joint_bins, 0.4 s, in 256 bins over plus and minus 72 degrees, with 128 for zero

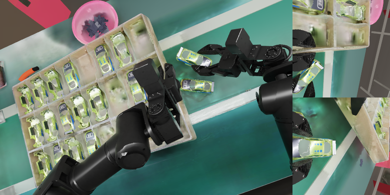R joints 5 -25 -7 -112 11 41 61, 449 -261 92, 50 52 -69, 72 -69 0, 51. L joints -33 9 -65 -104 80 15 77, 444 -135 162, 70 -22 -69, -4 -96 26, 8. Camera 286 -90 727, 14 8 -99, -32 -94 -12

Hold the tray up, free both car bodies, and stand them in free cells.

133 136 124 115 132 143 119 96 127 120 118 151 121 122 122 0
